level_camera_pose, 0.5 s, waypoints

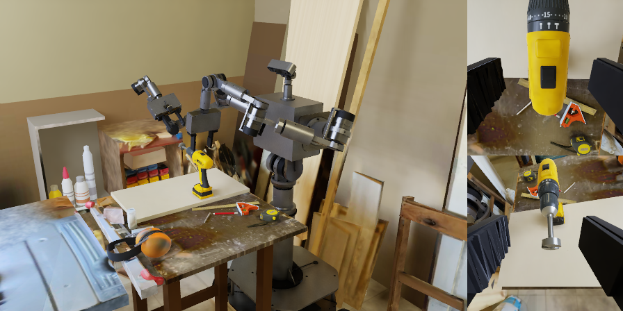R -271 569 1975, 53 63 -57, -83 22 -52, 60. L -142 610 1796, -12 98 16, 83 1 56, 72. Camera 870, 0 34 94, 100 0 0
R432642744553563443417522448060 L465652699488598516583501556072

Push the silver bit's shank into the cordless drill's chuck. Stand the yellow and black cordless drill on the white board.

R432642744554562443418522447060 L465650699489598516583500555072
